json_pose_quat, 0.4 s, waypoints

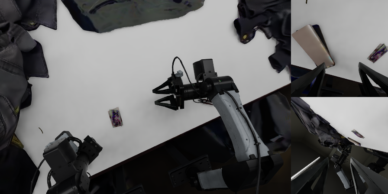R 410 -99 136, 18 95 -26, -82 0 -57, 54. L 316 211 83, 5 1 -100, 42 -91 1, 81. Camera 493 36 701, -12 -16 -98, -32 -93 19
{"right": {"position": [0.410, -0.099, 0.136], "rotation": [0.565, -0.672, 0.423, 0.224], "gripper": 0.054}, "left": {"position": [0.316, 0.211, 0.083], "rotation": [0.001, -0.976, -0.214, -0.026], "gripper": 0.081}}

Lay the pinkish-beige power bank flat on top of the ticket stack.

{"right": {"rotation": [0.564, -0.672, 0.424, 0.225], "gripper": 0.055}, "left": {"position": [0.297, 0.265, 0.075], "rotation": [0.003, -0.941, -0.340, -0.002], "gripper": 0.089}}
